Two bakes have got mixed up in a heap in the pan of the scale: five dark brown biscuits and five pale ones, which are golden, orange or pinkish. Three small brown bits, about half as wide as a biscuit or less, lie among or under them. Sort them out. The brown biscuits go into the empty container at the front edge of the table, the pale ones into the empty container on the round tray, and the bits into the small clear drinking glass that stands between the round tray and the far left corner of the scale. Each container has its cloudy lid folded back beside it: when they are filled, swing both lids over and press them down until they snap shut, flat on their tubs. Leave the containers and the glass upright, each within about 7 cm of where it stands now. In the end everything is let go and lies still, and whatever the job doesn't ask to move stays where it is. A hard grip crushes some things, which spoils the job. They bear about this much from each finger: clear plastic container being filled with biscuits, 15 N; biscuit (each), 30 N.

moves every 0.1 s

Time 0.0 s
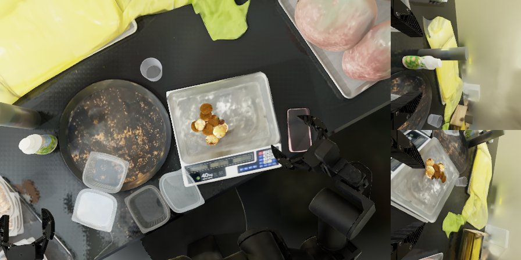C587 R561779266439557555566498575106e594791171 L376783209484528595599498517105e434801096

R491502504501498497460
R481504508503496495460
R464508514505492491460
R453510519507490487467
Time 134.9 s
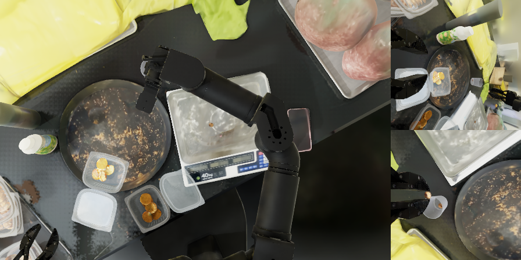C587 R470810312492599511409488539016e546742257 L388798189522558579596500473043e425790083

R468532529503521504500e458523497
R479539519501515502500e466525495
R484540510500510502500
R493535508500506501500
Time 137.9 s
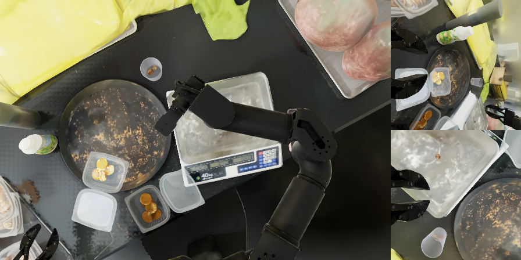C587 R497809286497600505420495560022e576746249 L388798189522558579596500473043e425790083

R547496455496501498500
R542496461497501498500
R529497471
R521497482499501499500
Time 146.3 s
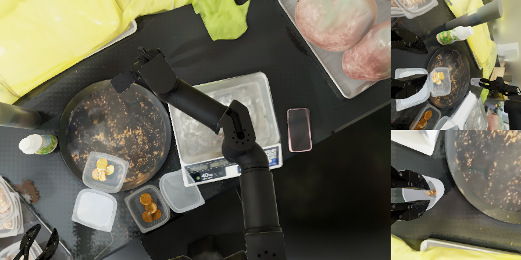C587 R461834321491598516443482580021e528757253 L388798189522558579596500473043e425790083

hold
hold
hold
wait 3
R501490498
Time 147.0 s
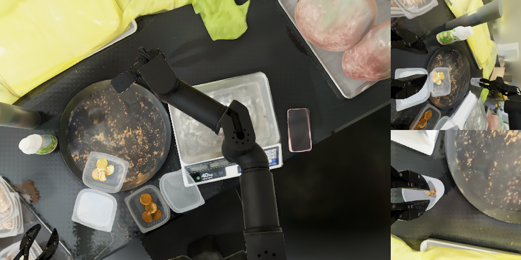C587 R461834321491598516443482580020e529756253 L388798189522558579596500473043e425790083

R502479496
R505462493499500501500
R506451490499500502500
R510450481497501505500
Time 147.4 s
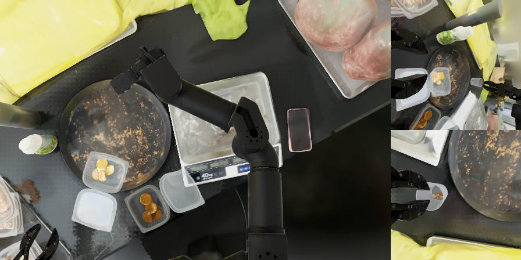C587 R464820316490599513444484581020e538753255 L388798189522558579596500473043e425790083

R513455471495501507500
R521472461494500508494
R526486452494500508494
R533496442492500507490e559517485
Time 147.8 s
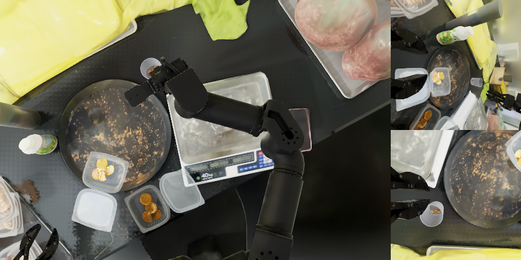C587 R473811299480598504447486584015e558752253 L388798189522558579596500473043e425790083

R533497438492500508491e559518479
R534498437492501509493
R535498437493501509495
R536497438493500508495
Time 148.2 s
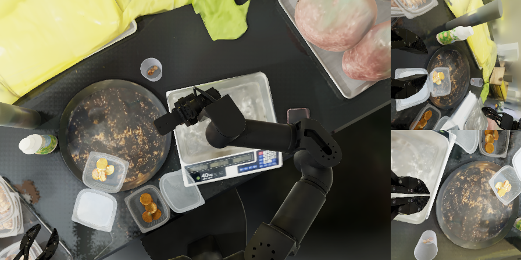C587 R487810272467594492450490586001e582756243 L388798189522558579596500473043e425790083

R536498438493500508500
R537498439493501508500e557479455
R538498438493501507500e556453451
R538499439493501507500
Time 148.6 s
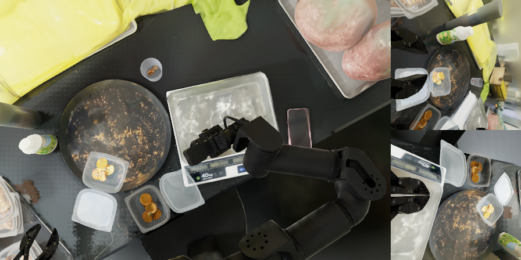C587 R500809246454587481452494588000e603742225 L388798189522558579596500473043e425790083

R540500439493501506504
R540502443493501504500
R538503443492501504500
R529510453493501504500e494460475
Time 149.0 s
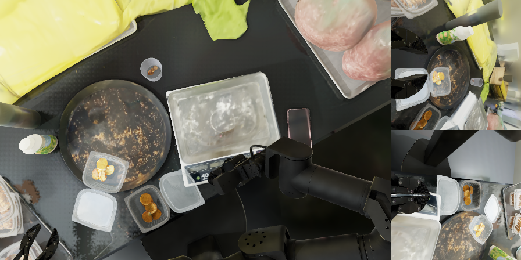C587 R514809223447581474453497588000e609708208 L388798189522558579596500473043e425790083

R522518462494501504500e495482491
R510531476496501502500
R502541489
R495537494
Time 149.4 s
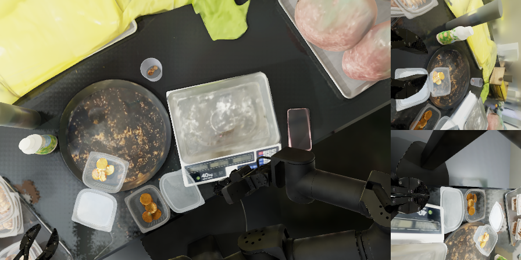C587 R517822215445578472454499589000e609711210 L388798189522558579596500473043e425790083

R493530495
R493524496
R493521496
R496512498
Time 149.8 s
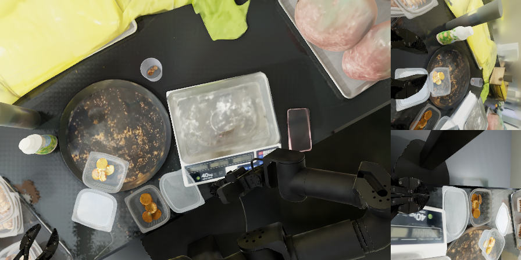C587 R515832214444578471454500589000e610722215 L388798189522558579596500473043e425790083

R498503499
hold
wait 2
R494502499
R489505497500499500500
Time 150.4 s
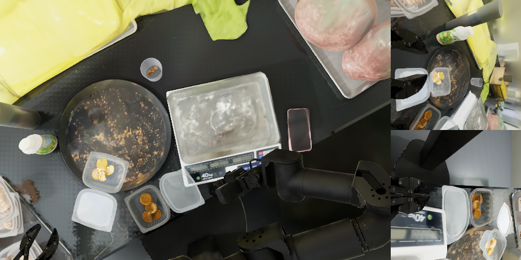C587 R514834213445578471454500589000e610724216 L388798189522558579596500473043e425790083

R485505494
R486504494
R487503494
R488503494
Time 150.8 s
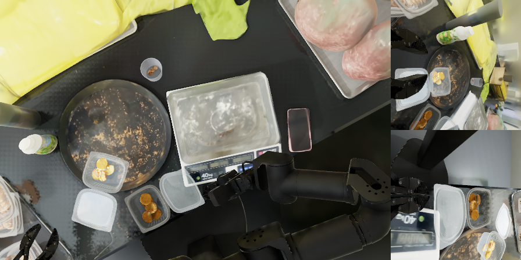C587 R509836211445578471454500589000e610731218 L388798189522558579596500473043e425790083

R488493494
R489482495500499500500
R487475496499497500500
R485472494497496499500
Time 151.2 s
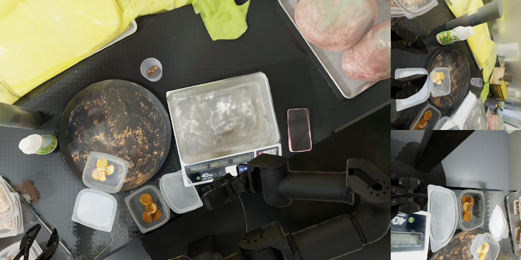C587 R504829208447578467452504588000e609734219 L388798189522558579596500473043e425790083

R476468491495493496500
R469465489494491494500
R459467488497492495500
R456473486500494494500
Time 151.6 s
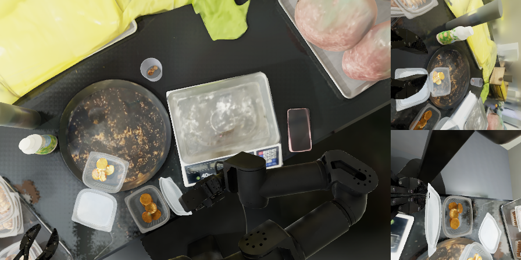C587 R494819202460580456446518582000e598755229 L388798189522558579596500473043e425790083

R451480483502496495500e403583545
R449486484505497496500e391546548
R448496488506499496500
R448505497508500494500e408480541
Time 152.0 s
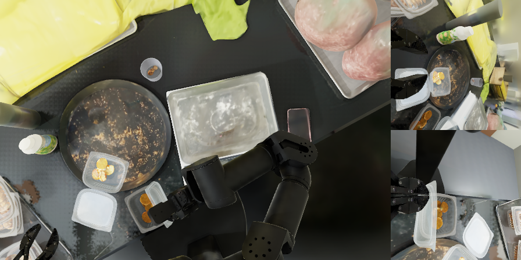C587 R476816195465584459446518582000e564772244 L388798189522558579596500473043e425790083

R448516500509501493500e412479529
R450524501510501492500e419481518
R462529501509501493500e439486507
R473529502508501494500
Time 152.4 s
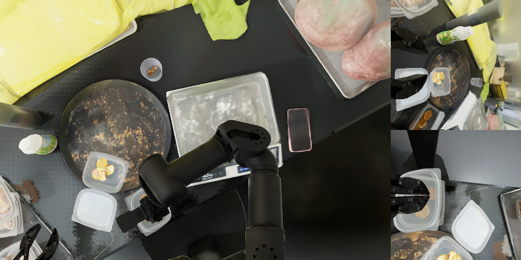C587 R459825195472592471449512585000e536767250 L388798189522558579596500473043e425790083

R481527501507501495500
R483525499506502495500
R490519499504501497500e482485502
R495513499e492482506
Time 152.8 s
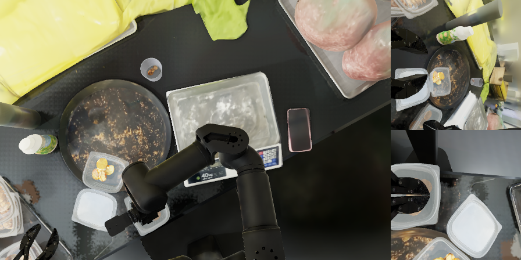C587 R452834194476594477451508587000e526765249 L388798189522558579596500473043e425790083

R500511504
R501511502
R501505500e500492503
R501502499e499490504
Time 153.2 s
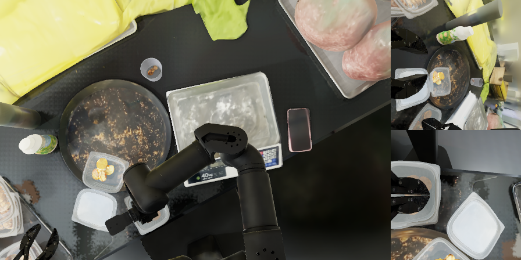C587 R452837195476595478450508587000e526762250 L388798189522558579596500473043e425790083

R502502501
R502501501
R502501501
R502501501
R502501501
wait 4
R502492501 L507504493498500501494
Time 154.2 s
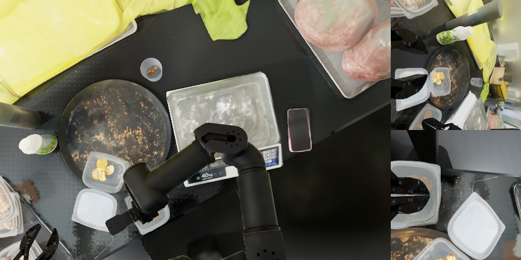C587 R453837195477595478450508587000e526760251 L388798189522558578596500473043e426789082

R504483502 L513508486495500501494
R504469508501501501500e503468510 L523514476490500502488
R506460513502501502500e508458513 L530519469487499504488
R513460530510501503540 L535533465485500504488
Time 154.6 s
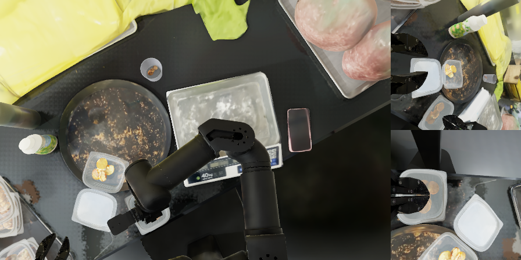C587 R458826199478596480451507587004e529749255 L397805179518570569597501474030e434782075

R521462539516502504540 L536545465483500504488e532448463
R526464544518502505540 L528557477489500501488e522451471
R528466546518502505540 L519564488496501498488
R529467546517503505540e541456500 L512561494498500497489
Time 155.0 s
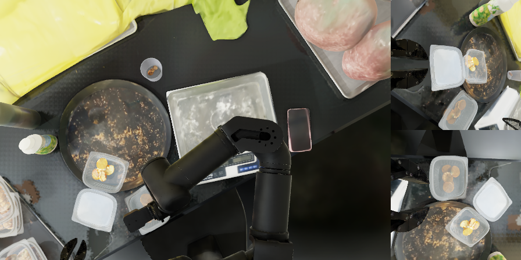C587 R470812217472596505455483588056e542734257 L405827172515578561597502474015e443768065

R529467545517503504531e542458495 L508552499499500497491
R525470539515502504517 L506539504500501498492e483501500
R520475533513501503506 L504532506500500499494e481502501
R513481523509501503500 L505525506499501499495
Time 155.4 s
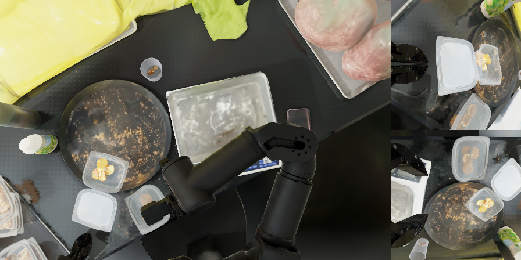C587 R480802232470592524459465584080e556722255 L407842174516578561597500474001e438768065

R508486515506501503500e517482493 L504522506
R502492508503500502500e509486495 L502512505
R500495502 L501504502
R498498499
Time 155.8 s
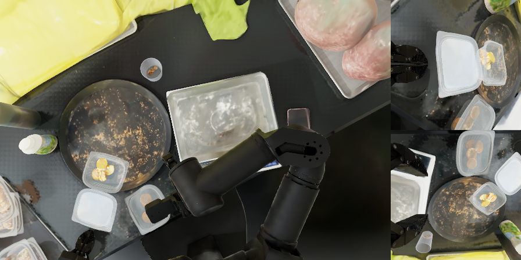C587 R482800235468591527460461583080e560719254 L408846175517578560597499474000e436770067

R498498499 L499500500500500501504
R498498500
R497498500
R498498499
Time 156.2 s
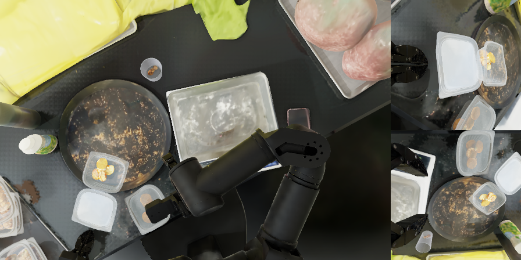C587 R482800235468591527460461583080e560719254 L407846175516578560597500474000e436770067

hold
hold
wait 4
L502502506
L503503513
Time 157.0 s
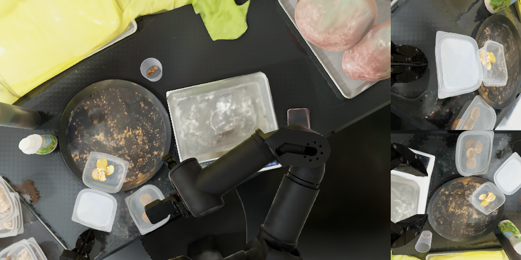C587 R482799235468591527460461583080e560718254 L408847177516578560597500474000e435771067

L504501517
L503500517
L503500516
L504499515
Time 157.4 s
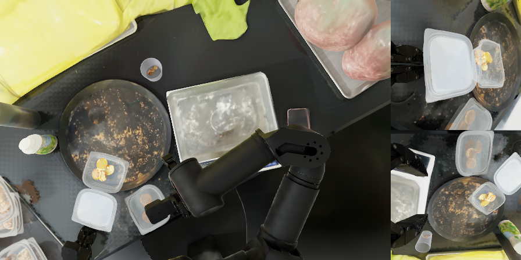C587 R482799235468591527460461583080e560718254 L409847183516578560597500474000e432776070

L502490508500500499500
L500481502
L498473501500504496500
L500469502499506492500
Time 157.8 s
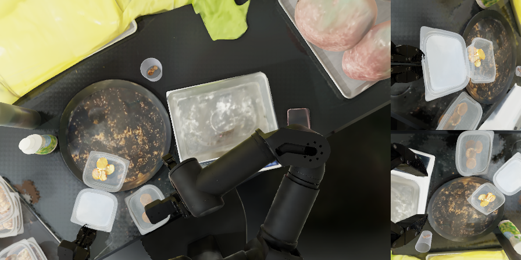C587 R482799235468591527460461583080e560718254 L411840183523578558595494470000e427777072

L496463509497509490500
L498458515497513486500
L497457525498511489500
L498461529498507492500
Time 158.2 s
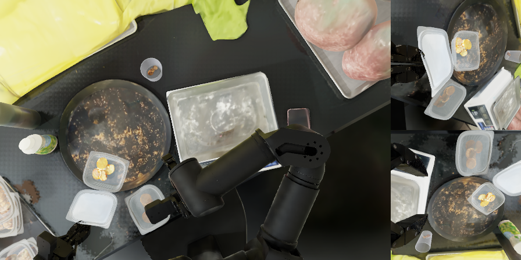C587 R482799235468591527460461583080e560718254 L412824189546574549587474457000e408782085

L504466535497504497500
L505472539495501502500
L510477543494502503500
L511482545494502503500
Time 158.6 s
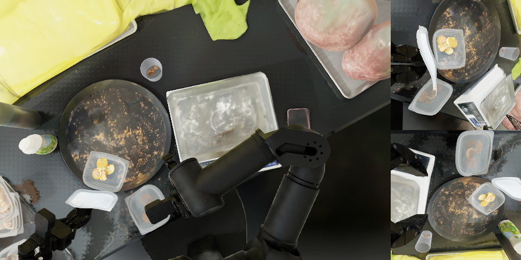C587 R482799235468591527460461583080e560718254 L415816203548577542585471456000e389783107

L509489549491500503500e438448574
L511491555489499504500e447450588
L509499558488496508500e462459596
L506507558487494512500e477466595
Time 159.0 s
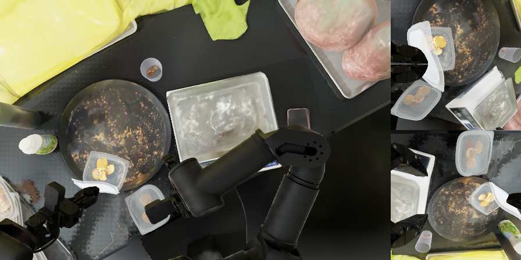C587 R482799235468591527460461583080e560718254 L421817218545582536586470459000e376774129

L505519553487494514500e489473588
L505528549488495516500e499479580
L504532536490496515500e505484562
L506529521492498510500
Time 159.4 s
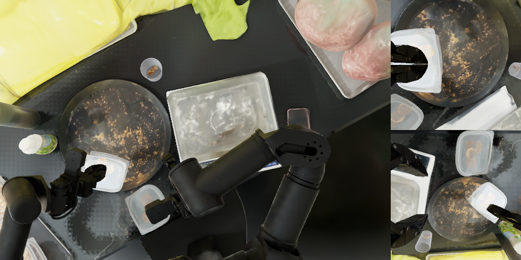C587 R482799235468591527460461583080e560718254 L422827234526593526593482469000e375767154

L503522512495499507500
L505516509497499505500
L502512505e499490508
L502510502e495488503
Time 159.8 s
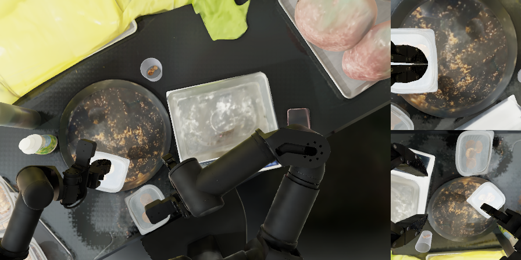C587 R482799235468591527460461583080e560718254 L424834237521595523595486471000e377767161

L498509499
L500508499
L501505500
L501502499e498495501
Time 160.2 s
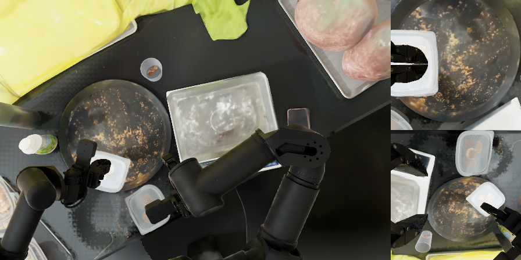C587 R482799235468591527460461583080e560718254 L423836237520595524595487471000e376765160

L501502499e498495501
L500502498
L501502498
L501502498
L501502498
L501502498
L501502498
L501501499
L501501499
L501502498
L501502498
L501501499
L500492497
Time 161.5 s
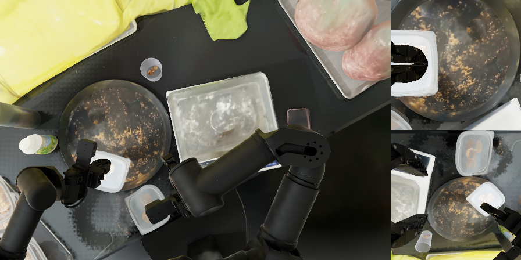C587 R482799235468591527460461583080e560718254 L424836237520595523595487471000e376764160

L500482495
L496466492
L494454489502500501500
L491447480507499503540e480466470
